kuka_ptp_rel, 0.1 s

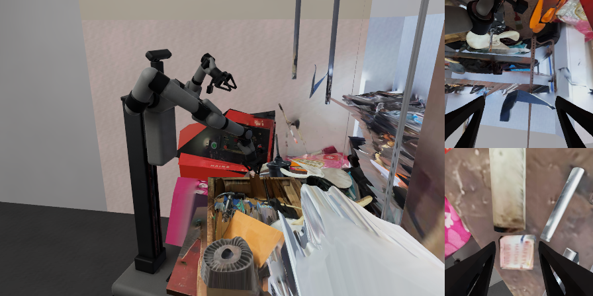R joints -49 -29 -86 -28 62 43 -4, 423 203 14, 14 28 -95, 86 -51 -3, 53. L joints 35 70 115 -141 24 -68 -89, 274 253 450, 79 -1 -61, -1 100 -3, 89. Camera 831 -1383 745, -33 88 -34, 94 35 0

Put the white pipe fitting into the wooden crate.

R: PTP_REL {A1 -0.27, A2 0.17, A3 0.00, A4 -0.35, A5 0.27, A6 0.20, A7 0.20}
R: GRIP(55.4)
L: GRIP(89.3)
